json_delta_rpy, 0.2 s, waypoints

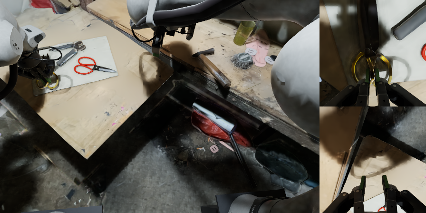R 591 -41 129, 1 3 -100, -96 28 0, 33. L 539 397 28, -1 -3 -100, 20 -98 2, 8. Camera 82 28 695, 43 -9 -90, -8 -99 6

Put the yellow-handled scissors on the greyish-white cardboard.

{"right": {"position": {"x": 0.1, "y": 0.1, "z": 0.1}, "rotation": {"roll": 0.1, "pitch": 0.0, "yaw": 0.1}, "grip": 0.38}, "left": {"position": {"x": 5.1, "y": 4.7, "z": -7.0}, "rotation": {"roll": 1.7, "pitch": -0.7, "yaw": 1.0}, "grip": 0.00}}
